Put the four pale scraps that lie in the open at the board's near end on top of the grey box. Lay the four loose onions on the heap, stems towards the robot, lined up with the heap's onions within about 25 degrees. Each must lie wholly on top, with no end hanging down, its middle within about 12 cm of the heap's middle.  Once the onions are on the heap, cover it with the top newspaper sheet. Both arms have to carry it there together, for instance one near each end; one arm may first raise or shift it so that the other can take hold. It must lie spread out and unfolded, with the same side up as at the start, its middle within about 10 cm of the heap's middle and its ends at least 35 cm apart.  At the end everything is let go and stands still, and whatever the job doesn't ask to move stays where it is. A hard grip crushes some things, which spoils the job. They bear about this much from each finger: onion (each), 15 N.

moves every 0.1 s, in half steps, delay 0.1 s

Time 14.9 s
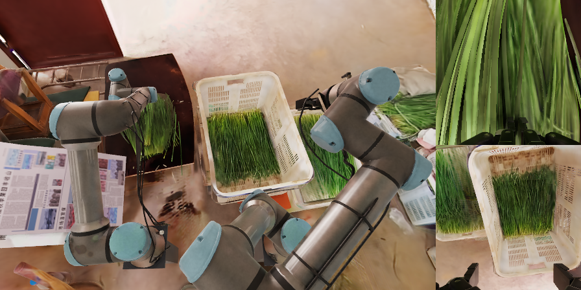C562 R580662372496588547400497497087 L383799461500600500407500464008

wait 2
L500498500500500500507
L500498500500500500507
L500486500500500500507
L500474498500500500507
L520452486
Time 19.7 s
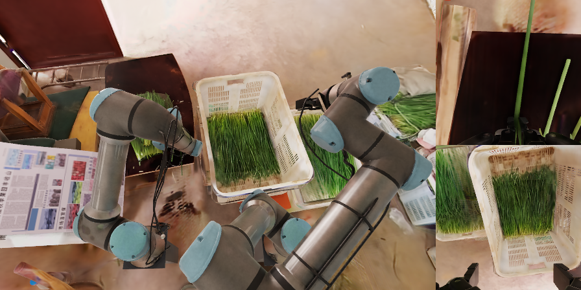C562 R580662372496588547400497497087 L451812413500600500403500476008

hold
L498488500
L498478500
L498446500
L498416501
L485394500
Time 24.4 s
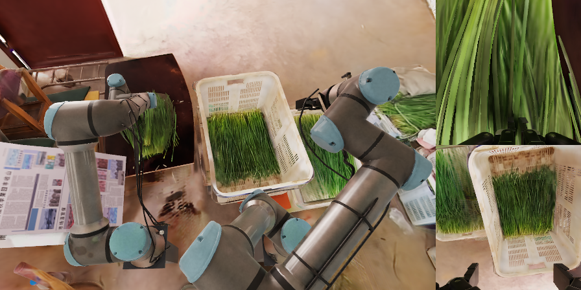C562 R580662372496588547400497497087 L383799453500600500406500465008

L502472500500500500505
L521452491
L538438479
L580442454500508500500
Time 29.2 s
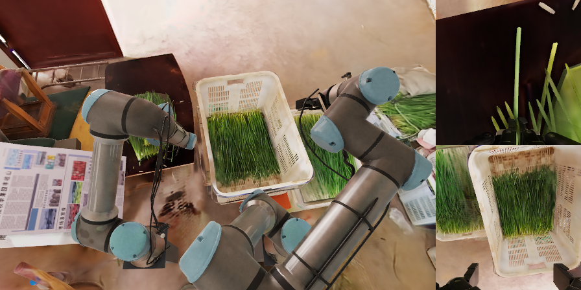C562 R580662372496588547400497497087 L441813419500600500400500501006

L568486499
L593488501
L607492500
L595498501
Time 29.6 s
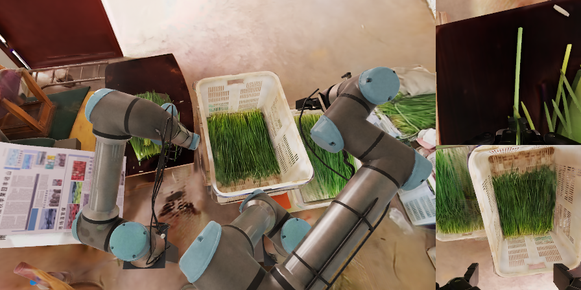C562 R580662372496588547400497497087 L449811419500600500400500501006

L576506501
L549508500500502500512
L529508499500502500512
L515504500500502500512
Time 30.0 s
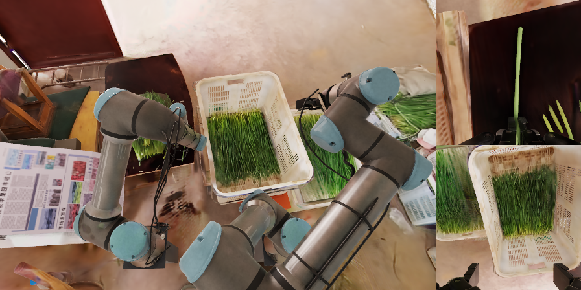C562 R580662372496588547400497497087 L457812419500600500400500501006

L508502500500500500512
L504500499500500500507
hold
hold
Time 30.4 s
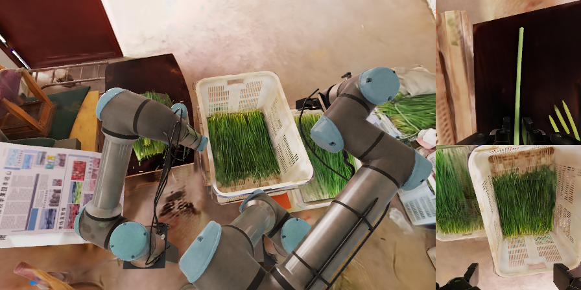C562 R580662372496588547400497497087 L458812419500600500400500501018

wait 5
L500500500500494500500
L500500500500486500500
L500500500500470500500
L500502500500454500500
L500502500500452500500
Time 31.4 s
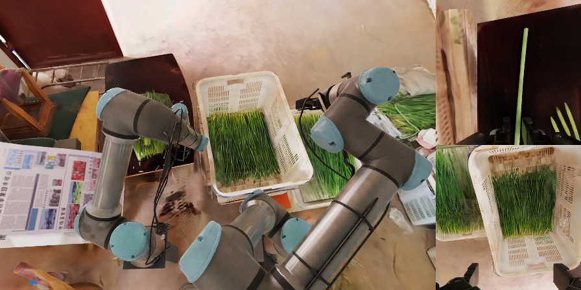C562 R580662372496588547400497497087 L459812419500600500400500494018

L500502500500456500500
L500502500500468500500
L500502500500480500500
L500502500500488500488
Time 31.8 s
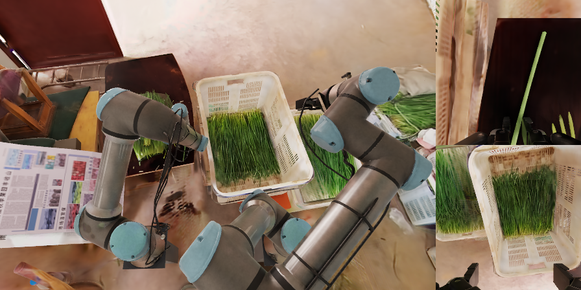C562 R580662372496588547400497497087 L459812419500600500403500477018

L500502500500494500488
L498490500500498500488
L498480500
L498448500500500500493
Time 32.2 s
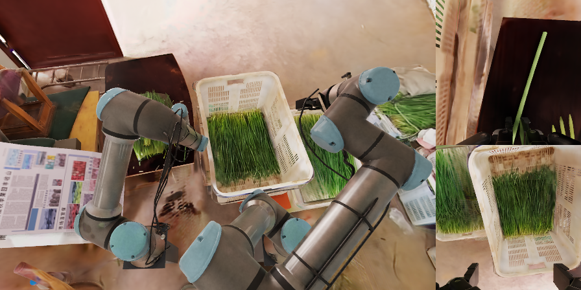C562 R580662372496588547400497497087 L459812419500600500403500474006

L500418500
L486396497
L475384494
L469400492
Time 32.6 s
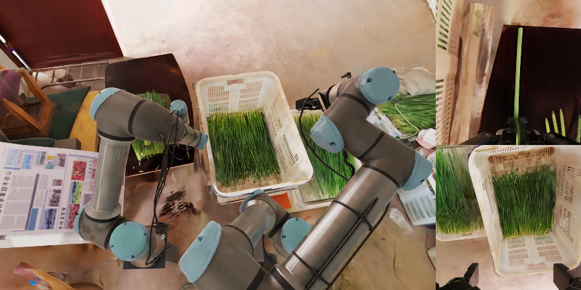C562 R580662372496588547400497497087 L458802419500600500404500474006

L465420491
L473448493
L481468495
L488482497
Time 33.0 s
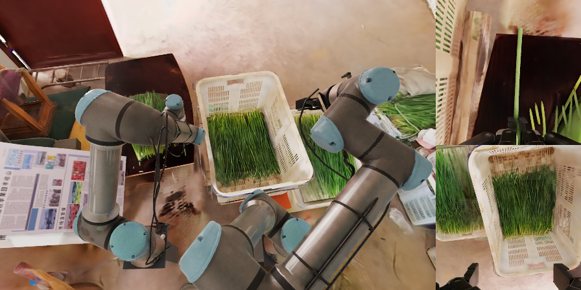C562 R580662372496588547400497497087 L454794418500600500404500474006

L494490499
L498496500
hold
hold
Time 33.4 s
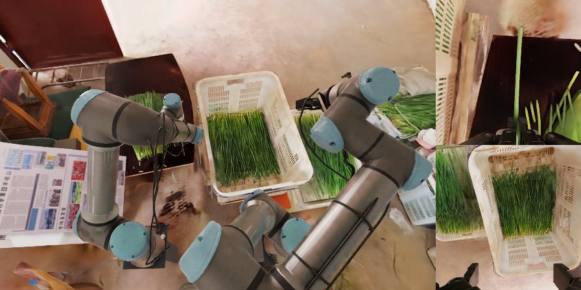C562 R580662372496588547400497497087 L453792418500600500403500474006

hold
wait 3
L488498505
L475494510
L436482523
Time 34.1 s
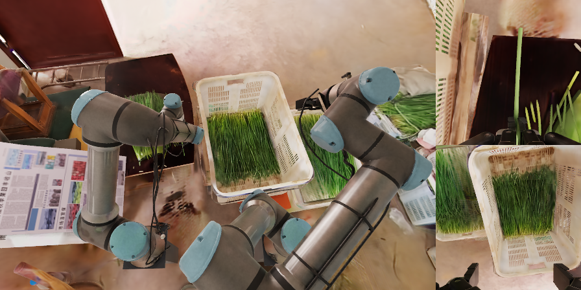C562 R580662372496588547400497497087 L453792418500600500403500474006

L399474532
L354468548
L317466561
L293472569
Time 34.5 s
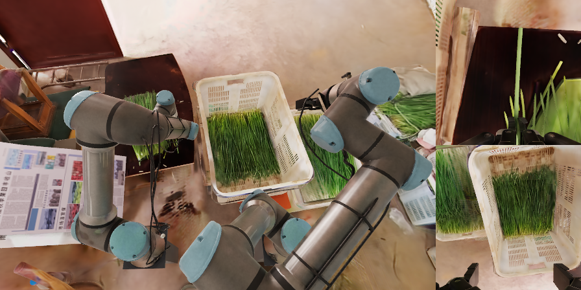C562 R580662372496588547400497497087 L440790422500600500403500474006

L275480575
L266490575
L262494576
L278506570
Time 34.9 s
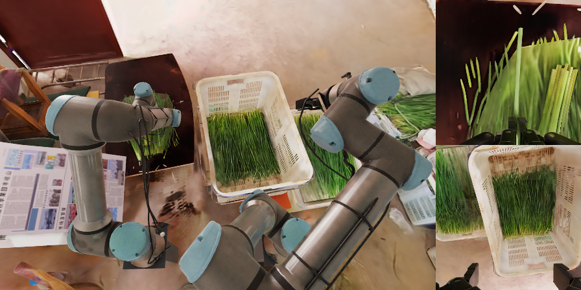C562 R580662372496588547400497497087 L414788432500600500403500474006

L294518563
L334542551
L368564539
L411568525
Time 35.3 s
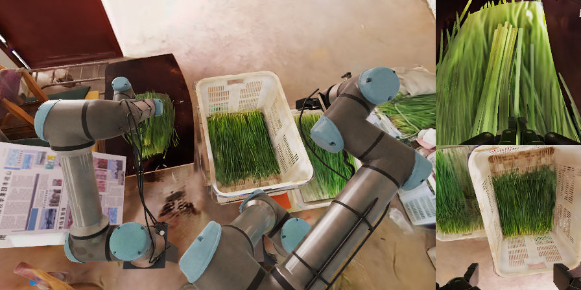C562 R580662372496588547400497497087 L391791439500600500403500474006

L445566515
L467548508
L483530504
L491516502
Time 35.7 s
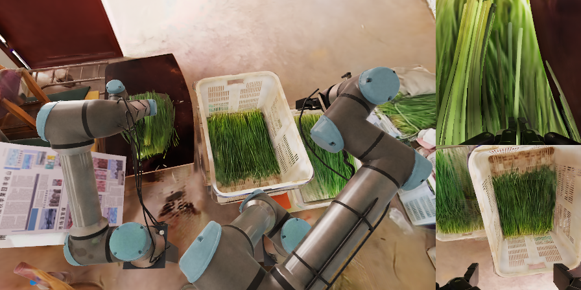C562 R580662372496588547400497497087 L385798441500600500403500474006

L494506500
L496502501
hold
hold
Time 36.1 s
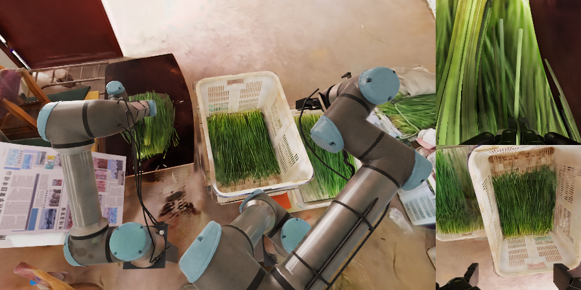C562 R580662372496588547400497497087 L384799441500600500403500474006

hold
hold
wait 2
L502498499500500500524
L502498499500500500524
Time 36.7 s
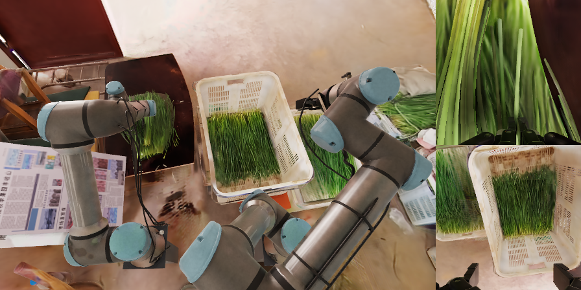C562 R580662372496588547400497497087 L384799441500600500403500474006

L502484499500500500524
L502470499500500500524
L524450477500500500516
L544434457
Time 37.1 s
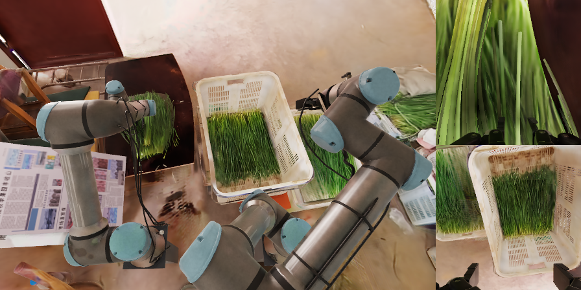C562 R580662372496588547400497497087 L384797441500600500403500474030

L582444420500494500500
L615456387500488500500
L645478359500480500500
L662492341500476500500
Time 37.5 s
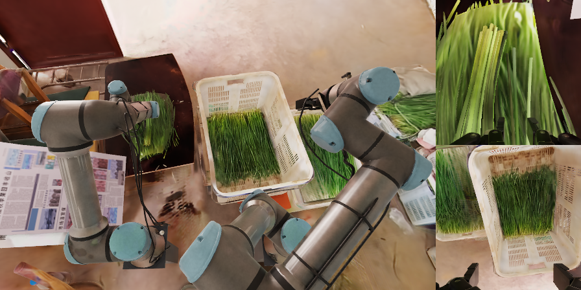C562 R580662372496588547400497497087 L395791431500600500404500471030

L670510333500472500500
L673522329500470500500
L657544344500476500500
L639564360500482500500
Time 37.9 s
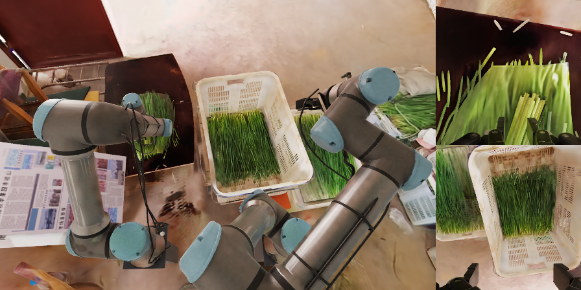C562 R580662372496588547400497497087 L415792411500600500408500461030

L604566392500488500500
L575562422500494500500
L546546450
L526530470
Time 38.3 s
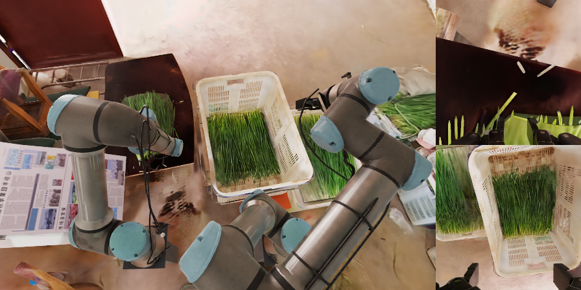C562 R580662372496588547400497497087 L428799399500600500410500456030

L515518483
L506510491
L503506495
L500504498
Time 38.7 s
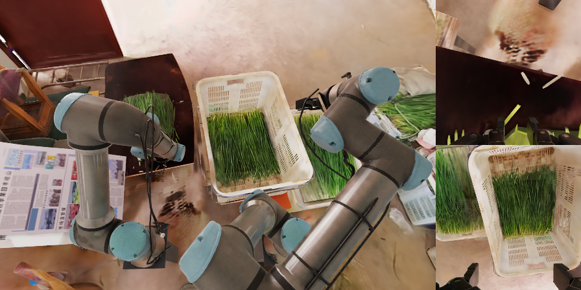C562 R580662372496588547400497497087 L429801397500600500410500456030

hold
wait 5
L500512500
L502526500
L502546500
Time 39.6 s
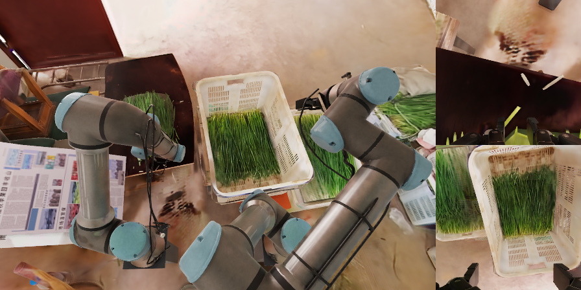C562 R580662372496588547400497497087 L429802397500600499410500456030

L504562501
L504562501
L504556501
L502540500
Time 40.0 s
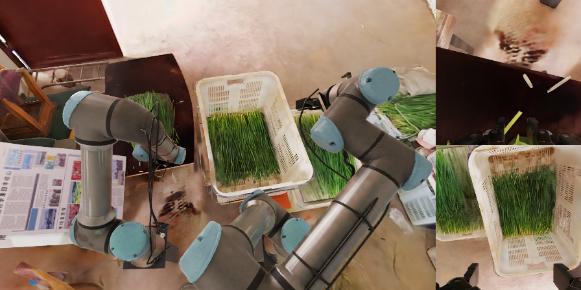C562 R580662372496588547400497497087 L429809397500600499410500456030

L502526500
L502514500
L501508502
hold
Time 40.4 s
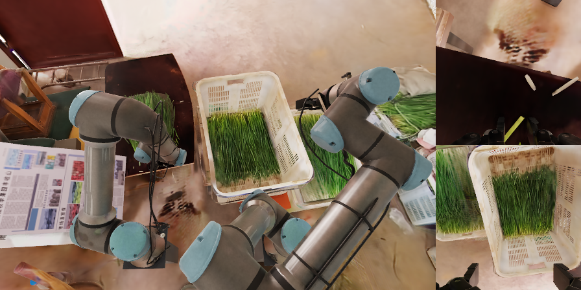C562 R580662372496588547400497497087 L429812397500600499410500456030

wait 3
L502498500
L504498499
L506498500
L506498500
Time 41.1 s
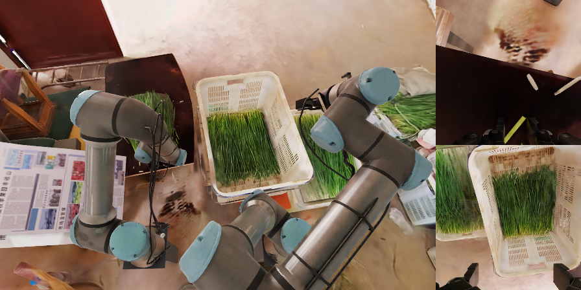C562 R580662372496588547400497497087 L430813397500600500410500456030

L506498500500502500500
L506498500
L508498500
L508498500500504500500
